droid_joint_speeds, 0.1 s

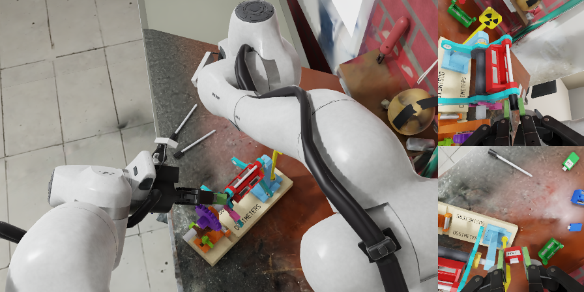R joints 21 16 -16 -105 4 122 -53, 624 -165 234, 2 -2 -100, 85 -53 2, 28. L joints -22 6 13 -136 -76 111 78, 447 -52 223, -10 -89 -44, -51 -33 80, 13. Camera 2 62 1208, 50 -13 -86, -25 -97 0

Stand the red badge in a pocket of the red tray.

[0.21, -0.42, -0.01, -0.33, -0.20, -0.07, 0.78, 0.99, 0.00, 0.00, 0.00, 0.00, 0.00, 0.00, 0.00, 1.00]
